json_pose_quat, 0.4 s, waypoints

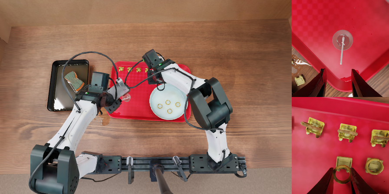R 401 -20 37, 28 3 -96, 6 -100 -1, 22. L 277 169 98, 29 -23 -93, -76 -65 -8, 35. Camera 15 30 928, 31 1 -95, -2 -100 -1
{"right": {"position": [0.401, -0.020, 0.037], "rotation": [0.011, -0.989, -0.031, -0.144], "gripper": 0.022}, "left": {"position": [0.277, 0.169, 0.098], "rotation": [0.042, 0.890, -0.417, 0.181], "gripper": 0.035}}

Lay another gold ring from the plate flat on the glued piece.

{"right": {"position": [0.408, -0.021, 0.024], "rotation": [-0.002, -0.987, -0.036, -0.155], "gripper": 0.012}, "left": {"rotation": [0.041, 0.890, -0.416, 0.181]}}
